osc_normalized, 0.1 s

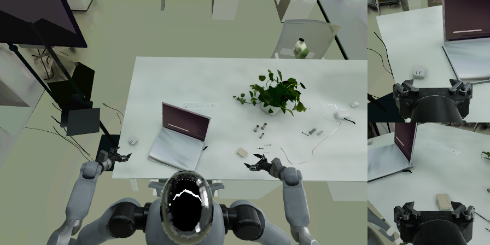R 400 -410 123, 59 48 -65, 64 -77 1, 90. L 443 385 124, 68 -35 -64, -47 -88 -1, 92. Camera -95 12 1377, 52 0 -86, 2 -100 1

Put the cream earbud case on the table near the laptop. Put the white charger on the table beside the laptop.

[0.076, -0.054, -0.037, -0.009, 0.010, 0.071, -0.68, 0.098, 0.031, -0.045, 0.004, 0.015, -0.040, -0.69]
